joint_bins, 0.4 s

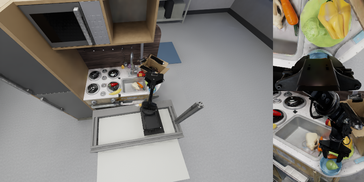R joints -19 10 40 3 40 -29, 239 -83 108, 1 0 -100, 14 -99 0, 34. Camera -272 124 926, 51 -6 -86, -14 -99 -1

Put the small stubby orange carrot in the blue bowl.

128 127 130 130 125 125 249
